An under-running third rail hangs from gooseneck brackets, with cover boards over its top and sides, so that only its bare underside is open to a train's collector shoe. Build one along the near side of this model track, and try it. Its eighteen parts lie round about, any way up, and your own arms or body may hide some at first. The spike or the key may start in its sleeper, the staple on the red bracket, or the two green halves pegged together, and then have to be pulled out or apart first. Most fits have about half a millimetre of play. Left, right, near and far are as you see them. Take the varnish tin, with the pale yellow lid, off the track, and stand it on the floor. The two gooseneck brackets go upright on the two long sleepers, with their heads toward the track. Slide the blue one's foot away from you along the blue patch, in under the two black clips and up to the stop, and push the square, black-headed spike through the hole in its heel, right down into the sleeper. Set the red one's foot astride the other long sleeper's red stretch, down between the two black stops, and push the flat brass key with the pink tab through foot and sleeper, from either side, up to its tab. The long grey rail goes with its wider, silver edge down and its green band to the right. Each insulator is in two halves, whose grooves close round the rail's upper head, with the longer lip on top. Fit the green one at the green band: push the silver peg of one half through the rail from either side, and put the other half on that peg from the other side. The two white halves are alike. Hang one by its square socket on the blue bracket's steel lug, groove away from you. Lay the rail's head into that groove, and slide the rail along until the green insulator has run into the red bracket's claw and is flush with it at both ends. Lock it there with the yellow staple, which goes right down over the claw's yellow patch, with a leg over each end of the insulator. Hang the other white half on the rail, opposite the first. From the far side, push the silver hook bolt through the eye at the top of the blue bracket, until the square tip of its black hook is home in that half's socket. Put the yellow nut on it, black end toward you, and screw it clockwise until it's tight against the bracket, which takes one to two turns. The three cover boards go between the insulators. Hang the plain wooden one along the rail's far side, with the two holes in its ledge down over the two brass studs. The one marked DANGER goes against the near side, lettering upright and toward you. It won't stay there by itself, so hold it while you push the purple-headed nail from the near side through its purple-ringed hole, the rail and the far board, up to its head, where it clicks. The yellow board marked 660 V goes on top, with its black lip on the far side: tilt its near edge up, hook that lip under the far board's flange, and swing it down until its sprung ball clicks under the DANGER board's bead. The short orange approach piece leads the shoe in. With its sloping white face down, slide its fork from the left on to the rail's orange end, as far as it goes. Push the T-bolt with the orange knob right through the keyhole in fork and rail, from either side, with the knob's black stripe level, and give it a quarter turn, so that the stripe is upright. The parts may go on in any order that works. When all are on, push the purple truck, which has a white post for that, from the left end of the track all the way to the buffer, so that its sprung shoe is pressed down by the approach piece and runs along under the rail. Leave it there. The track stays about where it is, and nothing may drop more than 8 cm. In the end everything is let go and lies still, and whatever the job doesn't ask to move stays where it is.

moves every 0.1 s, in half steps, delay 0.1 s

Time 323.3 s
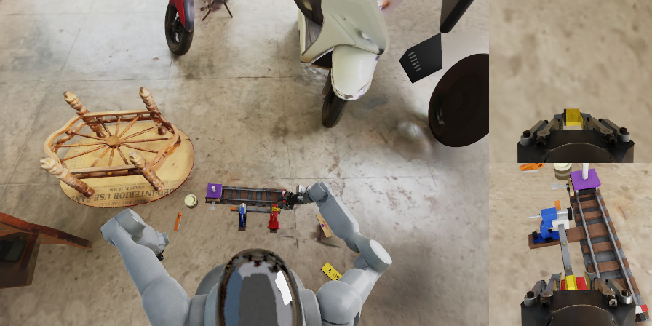C562 R541838359436577507523510597039e615752275 L372876298475596489454498589024e391713303

R499504486490508509500 L540478500502502492490
R495500484487510511500 L558484507505502486490
R497504480483512513500 L571482514507502484490
R495502486489508511500 L550488507503500490490
